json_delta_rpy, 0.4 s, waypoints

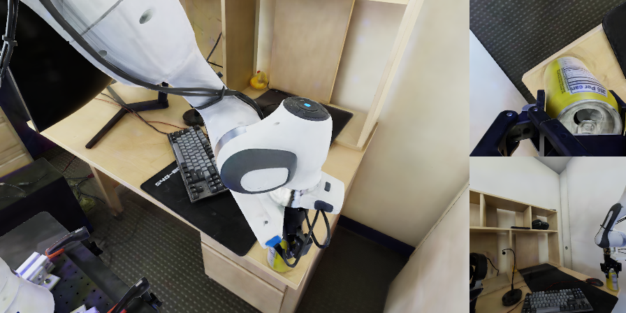R 431 -353 85, 1 -1 -100, 53 85 0, 65. Camera 88 -469 629, 62 45 -64, 58 -81 0

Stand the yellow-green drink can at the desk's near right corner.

{"arm": {"position": {"x": 1.3, "y": 1.6, "z": -6.0}, "rotation": {"roll": 0.3, "pitch": 0.4, "yaw": 0.0}, "grip": 1.00}}
